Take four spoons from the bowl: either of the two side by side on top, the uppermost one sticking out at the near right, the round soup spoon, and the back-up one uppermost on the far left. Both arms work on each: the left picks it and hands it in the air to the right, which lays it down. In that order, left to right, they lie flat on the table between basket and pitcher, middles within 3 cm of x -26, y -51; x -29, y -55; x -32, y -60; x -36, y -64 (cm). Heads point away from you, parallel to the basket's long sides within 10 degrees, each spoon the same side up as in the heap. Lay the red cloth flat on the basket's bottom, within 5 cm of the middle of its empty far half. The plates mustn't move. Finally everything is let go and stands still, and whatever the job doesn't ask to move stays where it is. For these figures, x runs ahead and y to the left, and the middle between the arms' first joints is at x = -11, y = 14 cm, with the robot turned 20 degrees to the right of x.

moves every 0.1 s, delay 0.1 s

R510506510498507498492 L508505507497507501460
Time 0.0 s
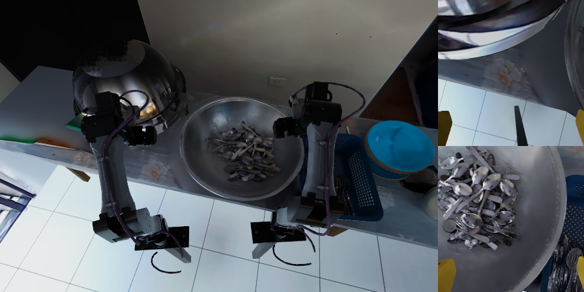C557 R560664369494590543600502508093 L424661362499588548600499504093

R520512520496513496492 L516511514495515501460
R519511520496513497500 L515510513495514501460
R525510525498516496500 L518510514495516502469
R529506528501519494500 L521508515496518502478
R527501526502518494500 L519505513497517502493
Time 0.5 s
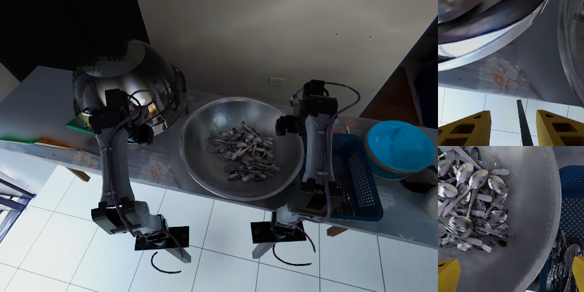C557 R565671374500593536600500498086 L428666366504591542600500491028

R529503530503519494500 L519506515497518502500
R531505532503520493500 L520506516498519502500
R530503530504519494500 L521504515499518501500
R532505532504520493500 L522506516498519501500
R533505534505521493500 L523506517499520501500
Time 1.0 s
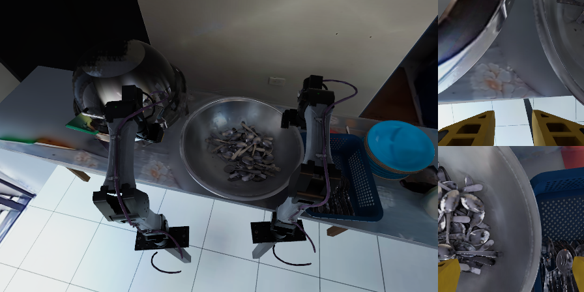C557 R573676384513594532598494479086 L436672371509594534595502470024

R531503532506519493500 L523504517499519501500
R533505534507520492500 L525506517499519500500
R534506534507520492500 L526507518499520500500
R533504533508519492500 L524507516499519500500
R534505534508520492500 L527508517500520500500
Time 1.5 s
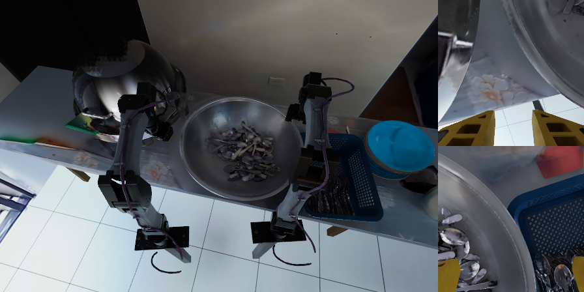C557 R583682394525592529591488460086 L443677376512596526586503449024

R535506534509521491500 L528509518500521500500
R533504532509519491500 L526507517500519500500
R535506532509520491500 L528509519500520500500
R536507533510521490500 L529511519500521501500
R534504530510519491500 L526509516500519500500
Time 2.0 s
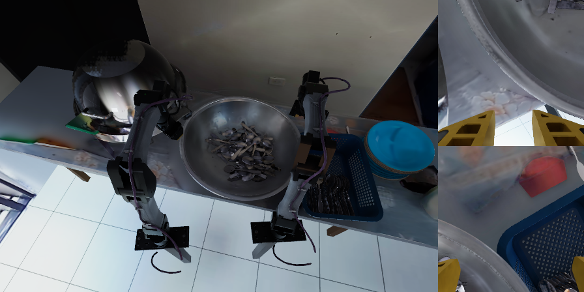C557 R592688405538588528581483443086 L452683382514597520572504431024

R535508529510519490500 L528511516500520501500
R537508530511520490500 L528513517500521501500
R533505527510518490500 L526510515501518501500
R535508527511519490500 L528514516501520502500
R536510526511521489500 L529516517501522502500
